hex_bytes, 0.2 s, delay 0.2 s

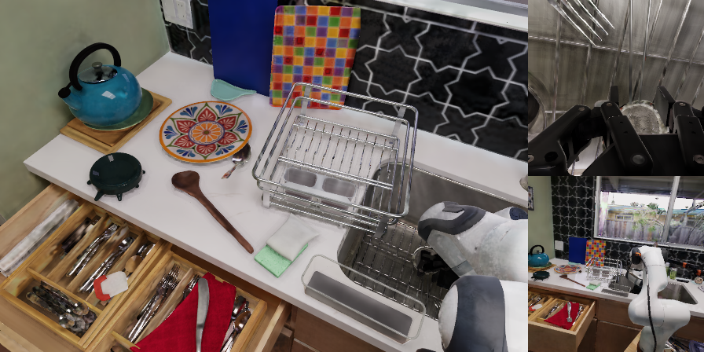R 431 946 489, -20 97 17, -93 -24 27, 40. Camera 1002, 0 74 67, 100 1 0

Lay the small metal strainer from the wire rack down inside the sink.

7DC8845F68297FC7BA8C7
